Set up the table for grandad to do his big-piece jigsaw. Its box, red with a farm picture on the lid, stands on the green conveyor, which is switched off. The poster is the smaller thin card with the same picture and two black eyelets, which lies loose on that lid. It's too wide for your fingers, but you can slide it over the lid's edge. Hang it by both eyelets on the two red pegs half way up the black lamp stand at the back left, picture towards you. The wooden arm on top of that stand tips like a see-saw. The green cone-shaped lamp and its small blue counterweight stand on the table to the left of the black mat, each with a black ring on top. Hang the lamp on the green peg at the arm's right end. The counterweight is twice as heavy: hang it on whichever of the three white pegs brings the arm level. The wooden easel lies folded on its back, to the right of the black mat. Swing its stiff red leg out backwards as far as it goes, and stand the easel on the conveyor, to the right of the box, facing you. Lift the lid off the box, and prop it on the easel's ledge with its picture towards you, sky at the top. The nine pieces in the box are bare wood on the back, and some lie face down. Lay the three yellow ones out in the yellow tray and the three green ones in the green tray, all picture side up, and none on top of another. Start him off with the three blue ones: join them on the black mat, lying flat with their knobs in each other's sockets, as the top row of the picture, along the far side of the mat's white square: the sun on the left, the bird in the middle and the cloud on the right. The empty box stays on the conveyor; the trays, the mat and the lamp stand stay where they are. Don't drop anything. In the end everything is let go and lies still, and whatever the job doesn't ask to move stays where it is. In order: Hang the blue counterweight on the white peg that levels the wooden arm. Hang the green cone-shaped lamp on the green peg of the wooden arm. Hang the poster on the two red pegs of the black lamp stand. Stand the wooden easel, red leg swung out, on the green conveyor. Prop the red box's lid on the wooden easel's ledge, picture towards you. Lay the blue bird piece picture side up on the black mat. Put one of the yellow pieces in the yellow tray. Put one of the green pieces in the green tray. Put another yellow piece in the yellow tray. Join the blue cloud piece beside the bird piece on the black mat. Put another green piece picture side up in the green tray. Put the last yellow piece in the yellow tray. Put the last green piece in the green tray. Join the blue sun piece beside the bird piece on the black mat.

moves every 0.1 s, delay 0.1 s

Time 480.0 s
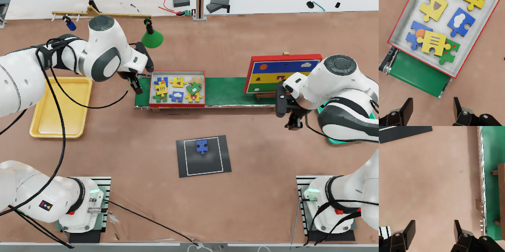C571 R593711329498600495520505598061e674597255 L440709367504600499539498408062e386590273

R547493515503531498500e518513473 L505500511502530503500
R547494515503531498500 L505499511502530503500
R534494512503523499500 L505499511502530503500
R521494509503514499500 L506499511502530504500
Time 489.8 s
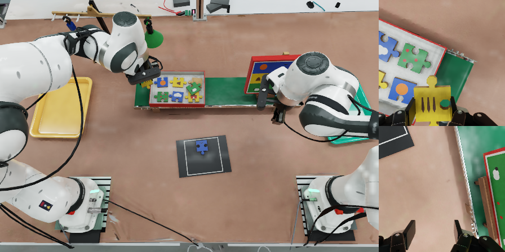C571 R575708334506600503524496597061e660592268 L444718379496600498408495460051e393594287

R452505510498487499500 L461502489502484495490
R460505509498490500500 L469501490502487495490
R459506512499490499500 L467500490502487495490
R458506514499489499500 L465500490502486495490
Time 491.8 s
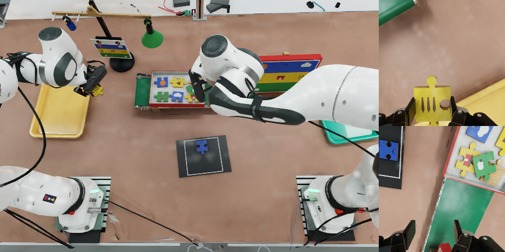C571 R525708356514599509473495596061e603599278 L386725372498600496452496412051e379590277

R464506532496489498500 L461501494504484497490
R471506527496491499500 L469500495504488497490
R469507529496491499500 L467500495504488498490
R468508530496490499500 L465501496504487498490
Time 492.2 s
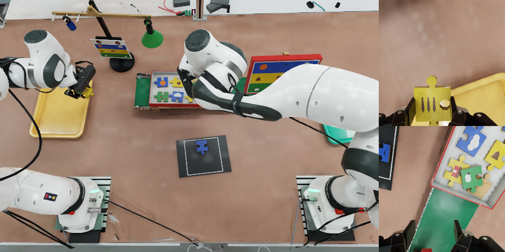C571 R515708363517598510463496593061e592607281 L373727371499600496466496406051e376590276

R464507533495489499500 L460502496504485498490
R470507529496491499500 L467501497504488498490
R471514529496492499500 L466502497504487498490
R472521529496491500500 L465504497504486499490
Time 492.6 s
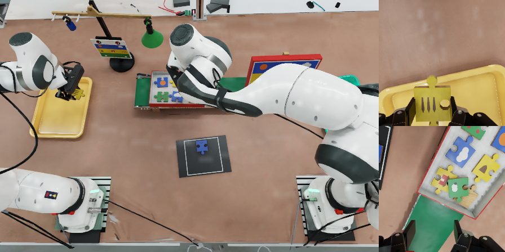C571 R506708369519598512454498589061e585615286 L361727369500600496478496402051e374590276

R470526530495491500500 L460505497504484499490
R476523526495493500500 L467505498504488499490
R484532521496495501500 L464507499504487499490
R491540516496497502500 L462509500503486499490
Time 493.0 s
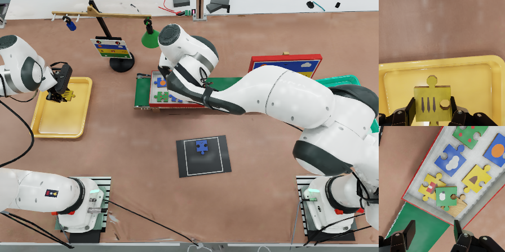C571 R500713374520597513448500586061e579624290 L351727368500600497490497401051e373590276

R495548511496498502500 L457510500503484499490
R496539510496498503500 L466509502503487499490
R497527510496499504500 L465512504503487499490
R497514510496499505500 L464515506503486499490
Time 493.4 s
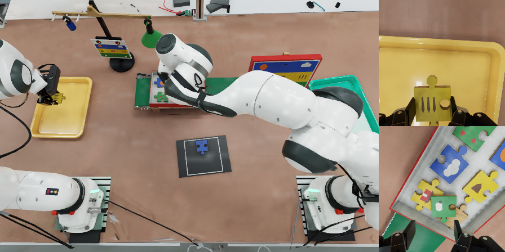C571 R499725375523597512447502585061e576630292 L338729365500600497505497400051e371590278

R497506510497499505500 L459519506503485499490
R497503510497499505500 L466517507503488500490
R498504509496499505500 L473527507503491500490
R499505509496499505500 L480537508503493500490
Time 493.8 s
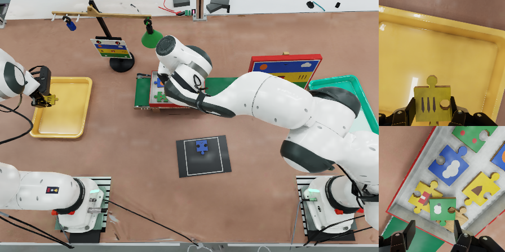C571 R498725375522597512447501585061e575631293 L328733364500600497517497402051e370592284

R500505508497500504500 L483544508503494499490
R500504506498500502500 L485539507502497500490
R499503502 L488536507
R497502498 L493531508
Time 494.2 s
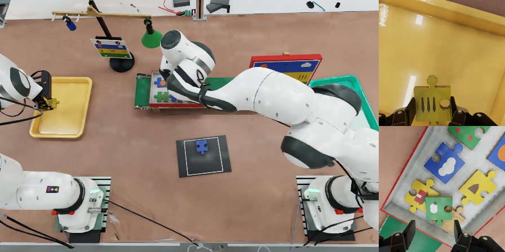C571 R499726378518598509447502585061e576631295 L325744364501600497523497403051e369595293

R497501498 L496527509503500499490
R498501498 L496524508504500499490
L496521507504500499490
L495518506503500500490
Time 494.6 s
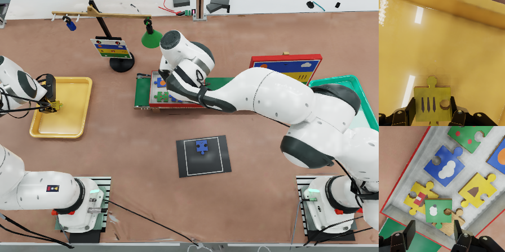C571 R498726377518598509446502584061e576632295 L325751364501600497523497403051e369599299

R502499500 L496515505503500500490
R502499500 L496513506503500500490
R502499500 L496513506504501500490
R502499500 L496513506504501500490
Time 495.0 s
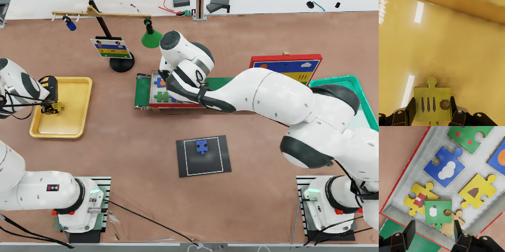C571 R498726377518598509446502584061e576632295 L325754364501600497523497403051e369600302

R502499500 L496512505504501499490
R502499500 L496509505503500499490
R502499500 L496506505503500499490
R502500499 L496504505503500500490
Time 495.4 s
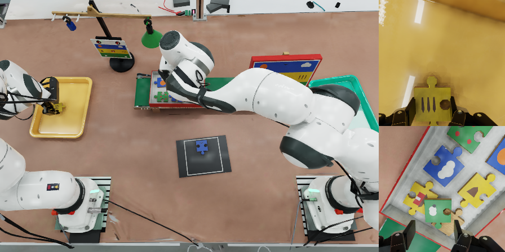C571 R498726377518598509446502584061e576632295 L325756365501600497522497403051e368601304

L497503505503500500490
L497503504503500500490
L497504503
L498503502502500500514
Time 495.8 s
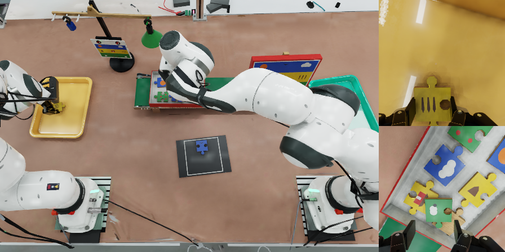C571 R498726377519598509446502584061e576632295 L324757366501600499523499403051e368602304

L499502500501500500511
L500501500501500500511
L501499500500500500508
hold
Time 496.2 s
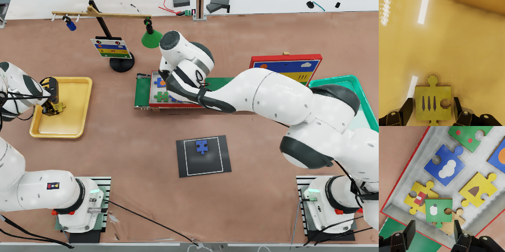C571 R498726377519598509446502584061e576632295 L324757366501600500523500403062e367602305

hold
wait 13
R500507502
R499515504500499500500
R499520504
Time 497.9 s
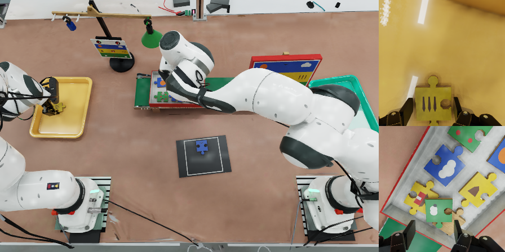C571 R498726377519598509446502584061e576632295 L324757366501600500523500403062e367602305

R499523505
R497521506
R496515506501499503500
R495511506501499503500
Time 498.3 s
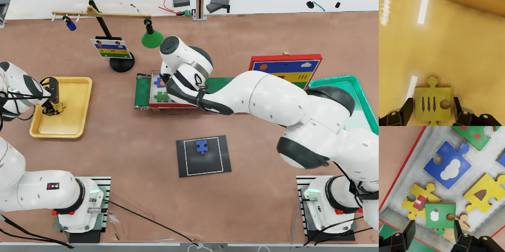C571 R499733377521597509446504584061e574634295 L324757366501600500523499403062e367602305

R496510505501499503500
R496510504
R497512504
R497513503
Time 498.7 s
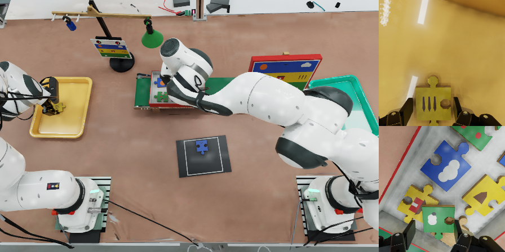C571 R499735378520597510446503584061e574635295 L324757366501600500523499403062e367602305

R497511503
R496508503
R496505503
R496504503
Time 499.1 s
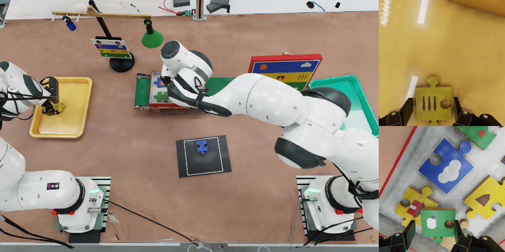C571 R499737378520597510446503584061e574636295 L324757366501600500523499403062e367602305

R496503503
R496503503
R497503502
R498503501
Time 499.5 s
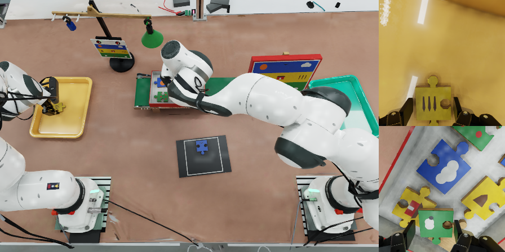C571 R498737378519598510445502584061e574636296 L324757366501600500523499403062e367602305

hold
R500500499499500500460
R500499499499500500460
R500499499500500500460
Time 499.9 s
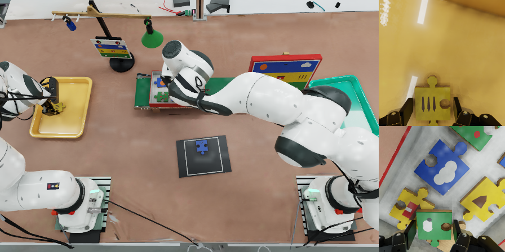C571 R498738379518598510446502584051e574636296 L324757366501600499523499403062e367602305

R500499499500500500460
R500499499500500500460
R500499499500500500460
hold
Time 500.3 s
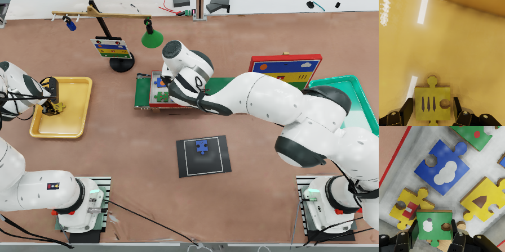C571 R498738379518598510446502584051e574636296 L324757366501600499523499403062e367602304

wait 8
R500475499 L499476500
R500452499 L499452500
R508434494499502500490 L506431500
R517424489499503499490 L515418500
R530442481500506499490 L531431499502501498500
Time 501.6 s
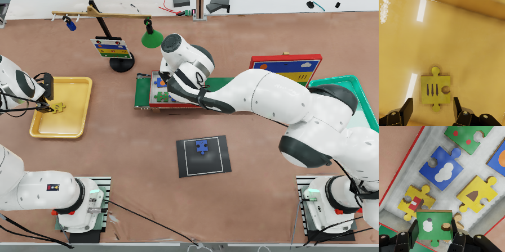C571 R497724377516598509446501584051e577630294 L323743366499600498523498403062e368597294

R541465475500509498490 L542449497502502498500
R551487469500510497490 L549468497501503498500
R544499476501508496490 L538484497
R543502477502508497490 L539492500
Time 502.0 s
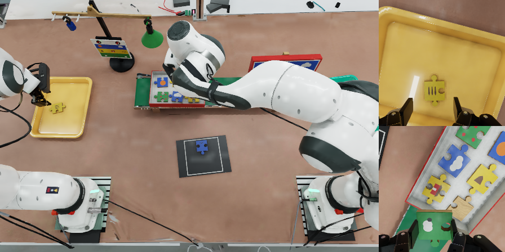C571 R506714370516599505454503589051e584618290 L334728365501600500521500402062e370590278

R542501478503508498490 L540495501500503500500
R545499476503509499490 L546495502500503500500
R538497480503507499490 L540495503
R540495478502508500490 L542493502500503500500
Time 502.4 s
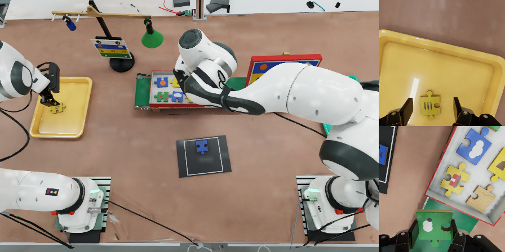C571 R515716363517598504462503592051e590610285 L346728365501600500519500402062e371589274

R541495478503508500490 L543492502
R544495476503509500490 L547491501500503499500
R538496481503507500490 L540492502
R539495480503508500490 L541492501500503499500
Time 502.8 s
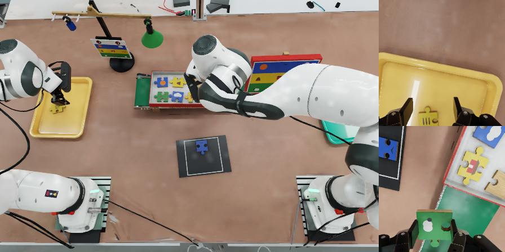C571 R525716355517599502470503595051e598603281 L358726365501600500516500401062e373589271

R540495481503508500490 L542492501
R544495480503509500490 L548492501500503500500
R537495484503507501490 L541493501
R538494484503508501490 L542493501
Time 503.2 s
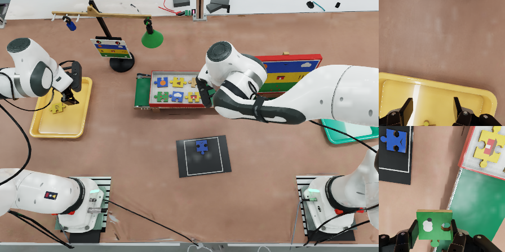C571 R536716349517599500479503598051e607597278 L370725365501600500514500401062e374588268

R540494485503509501490 L543493501500503500500
R544494484503510501490 L547492501500503500500
R537494488503507501490 L540493501
R539494488502507501490 L542493501500502499500
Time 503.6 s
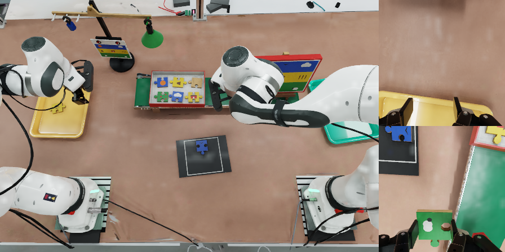C571 R546716343517599499488503599051e617593276 L382723365500600500511500401062e375588267

R540494489502508501490 L544492502500502499500
R545494489503510501490 L549492502499503499500
R537494493503508501490 L543492502
R539494494503508502490 L546492503
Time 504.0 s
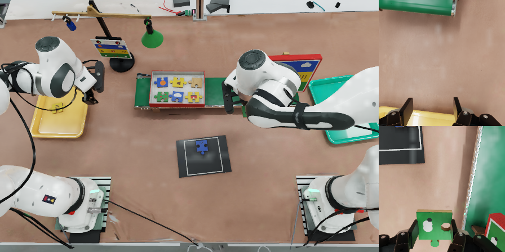C571 R556716339517598497496504600051e626591275 L391722364499600501509501400062e376588266

R541493496503509502490 L548491505499502498500
R547494497503510501490 L553491505499502498500
R539494499503508501490 L547493504499502498500
R541493499503508502490 L549494504498502498500
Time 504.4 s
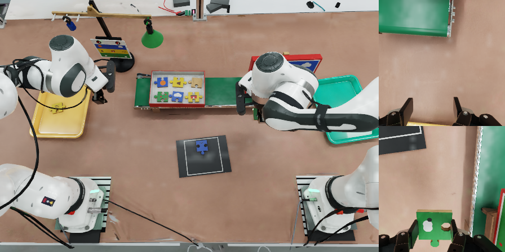C571 R569716336517598495506504600051e638590273 L404720364499600502506502400062e378588266

R542493500503509502490 L551496505498502497500
R547493501503510501490e544502481 L556496506498502497500
R540493502503509501490e536502482 L550498506497501497500
R542492503503509501490 L553501508497501497500
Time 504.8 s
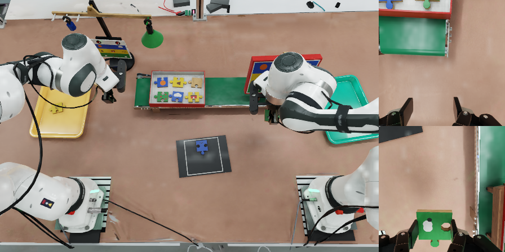C571 R579716334515599493514504599051e647590270 L413717363499600503503503400062e379588266

R544492504503509500490 L555503511496501497500
R548492504503510499490 L561504513496501497500
R541492504503508499490 L554505512496501497500
R543492504503508499490 L555506514495501498500
